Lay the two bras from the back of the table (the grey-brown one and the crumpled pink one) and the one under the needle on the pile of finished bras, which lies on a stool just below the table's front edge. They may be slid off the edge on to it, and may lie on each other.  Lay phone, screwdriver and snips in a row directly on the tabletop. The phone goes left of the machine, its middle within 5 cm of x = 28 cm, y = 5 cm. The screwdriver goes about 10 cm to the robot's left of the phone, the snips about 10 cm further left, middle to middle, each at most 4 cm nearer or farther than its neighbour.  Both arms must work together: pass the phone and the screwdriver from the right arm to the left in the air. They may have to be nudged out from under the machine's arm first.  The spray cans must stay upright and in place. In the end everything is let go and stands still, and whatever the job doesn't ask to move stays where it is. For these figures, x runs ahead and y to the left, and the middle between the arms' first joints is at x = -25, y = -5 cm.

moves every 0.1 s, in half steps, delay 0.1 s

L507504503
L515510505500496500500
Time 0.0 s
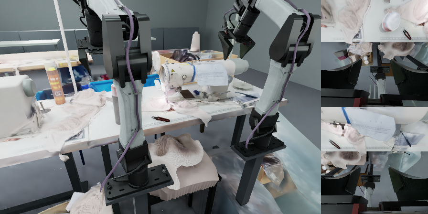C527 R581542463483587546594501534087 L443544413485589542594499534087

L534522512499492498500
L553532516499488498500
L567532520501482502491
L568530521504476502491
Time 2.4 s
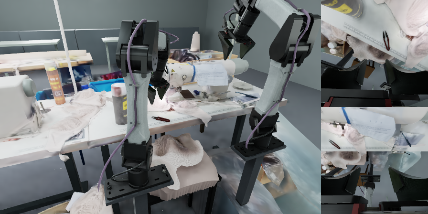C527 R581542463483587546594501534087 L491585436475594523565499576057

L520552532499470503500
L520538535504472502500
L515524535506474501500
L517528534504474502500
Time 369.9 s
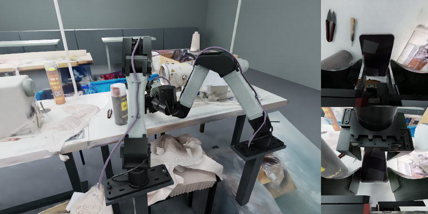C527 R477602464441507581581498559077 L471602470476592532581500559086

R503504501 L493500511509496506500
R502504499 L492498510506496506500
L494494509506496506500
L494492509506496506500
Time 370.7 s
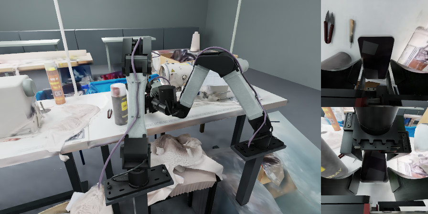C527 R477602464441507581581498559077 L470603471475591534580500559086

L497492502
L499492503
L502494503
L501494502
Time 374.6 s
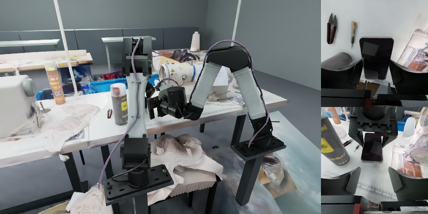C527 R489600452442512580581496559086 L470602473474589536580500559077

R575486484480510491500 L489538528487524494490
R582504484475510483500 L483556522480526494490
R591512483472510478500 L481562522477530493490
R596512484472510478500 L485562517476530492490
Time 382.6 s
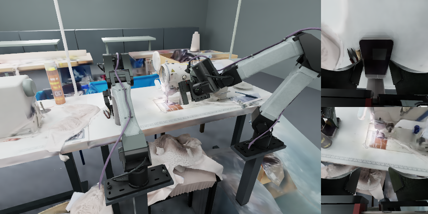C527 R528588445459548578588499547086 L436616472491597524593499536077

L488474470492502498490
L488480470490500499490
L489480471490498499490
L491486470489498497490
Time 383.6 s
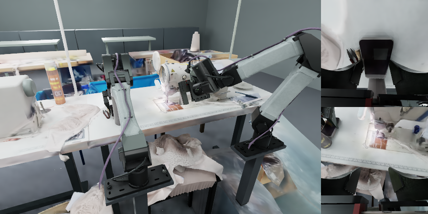C527 R528588445459548578588499547086 L436616472493597524594499534077

L490504469486498497490
L490504469486496497490
L490504469486496497490
L493504469486498497490
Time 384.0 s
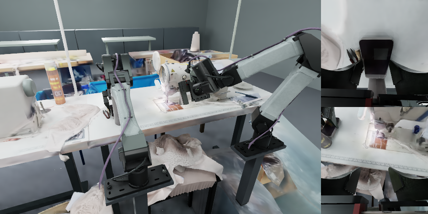C527 R528588445459548578588499547086 L436616472494597523594498533077

L494506471487496499490
L495506473488496500490
L497504476490498499490
L499504479491498501490
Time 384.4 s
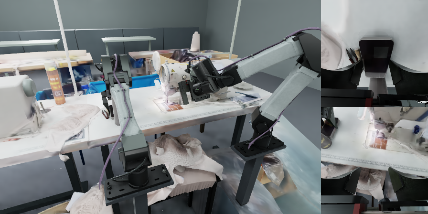C527 R528588445459548578588499547086 L435616471495597522594497534077

L500504481491498501490
L502504485493498500490
L503504486494500501490
L503504489
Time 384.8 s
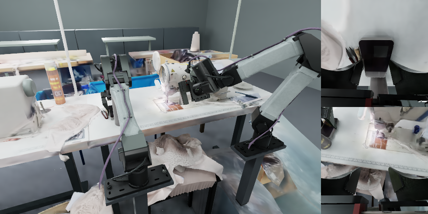C527 R528588445459548578588499547086 L434616469495598520594498534077

L504502491
L506502494
L505502497
L506502499
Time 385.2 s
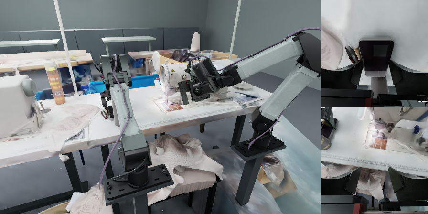C527 R528588445459548578588499547086 L434616468494598518594499534077

L506502499
L506500501
L506498506503500501490
L506492513506500501490
L504488518508500502490
L504480526512500504490
L505474530515500505490
L506460536520500506490
L508448542524500508490
L509440544526500507490
L509434549529500508490
L509434549529500508490
L506436548529502508490
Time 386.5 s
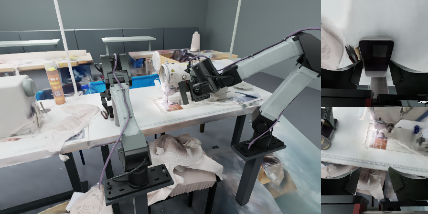C527 R528588445459548578588499547086 L434616468493598519593500535077

L505436549528502506490
L506436551528502506490
L506436551528504506490
L506436551528504506490
L505436549526502507490
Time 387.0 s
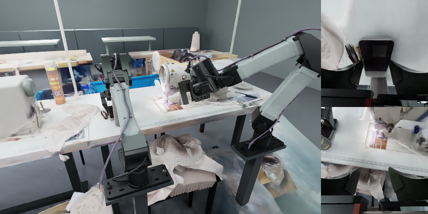C527 R528588445459548578588499547086 L434616468493598519593500536077

L505438549526502507490
L504444545525502506490
L500458538519502504490
L495480529514502503490
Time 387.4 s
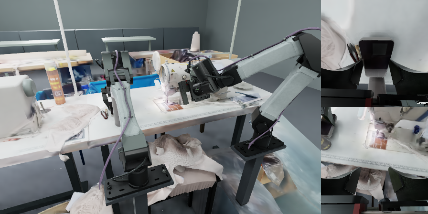C527 R528588445459548578588499547086 L435610471491596525594500535077

L495498518507500500490
L496506509
L497506507
L498508504
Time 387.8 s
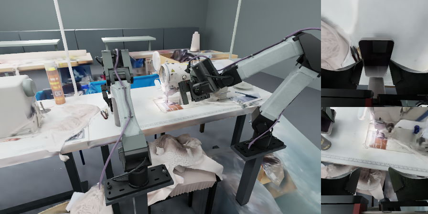C527 R528588445459548578588499547086 L435607473489595529594500535077

L498508501
L499510498
L501512497
L501512497
L501510497
L501510497
L502510499
L502510499
L501510497
L501510497
L509510499
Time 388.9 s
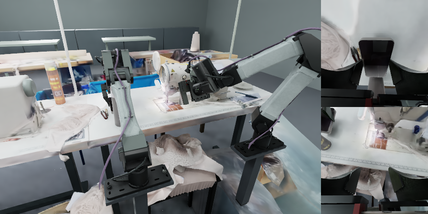C527 R528588445459548578588499547086 L435607474489595530594499535077

L517508504
L538508512
L558508518
L581504527
L592502530
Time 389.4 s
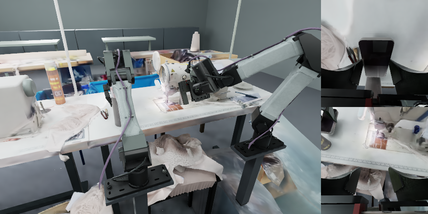C527 R528588445459548578588499547086 L439608476491595530594498535077

L588502527
L582506517495496503490
L567514505492494505490
L555518494489494505490
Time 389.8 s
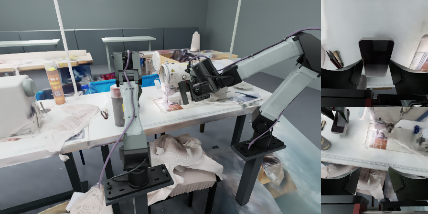C527 R528588445459548578588499547086 L453607483493594534595496532077

L532516487489494505490
L524518485489494505490
L519518486489494505490
L519518486487496506490
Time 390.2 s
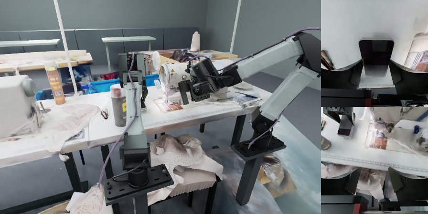C527 R528588445459548578588499547086 L462609484493594532594495534077

L519522486487498506490
L514522482487498506490
L508520479487498506490
L501520478489498505490
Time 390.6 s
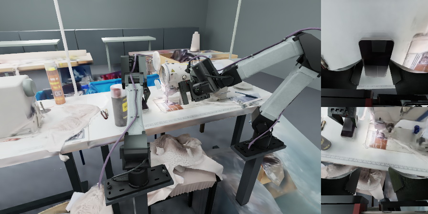C527 R528588445459548578588499547086 L465612485493595531594496534077

L499522479487498506490
L499524479487498506490
L499528479487498506490
L499524479489498505490
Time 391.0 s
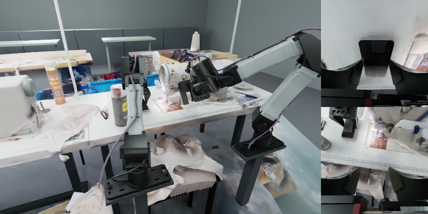C527 R528588445459548578588499547086 L465613485493595530594496535077

L499520479489500505490
L499520479489500505490
L499520479489500505490
L499520479489500505490
L499520479489500505490
L499520479489500505490
L497518480489500505490
L498518482490500504490
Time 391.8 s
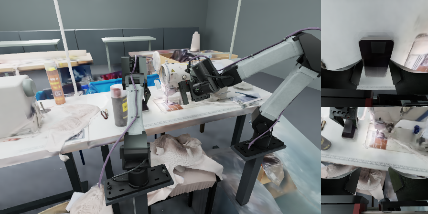C527 R528588445459548578588499547086 L465614485492595529594497535077

L498516482491500501490
L499514484491500501490
L498512485493500500490
L499508487493500500490
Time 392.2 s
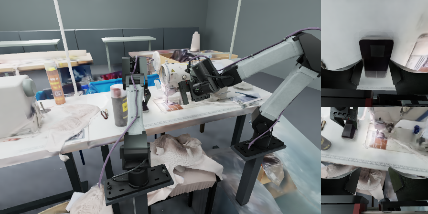C527 R528588445459548578588499547086 L465615484491596528594498535077

L501504490
L501500494
L501500494
L501500494
L501500494
L501500494
L501500494
L501500494
L501500494
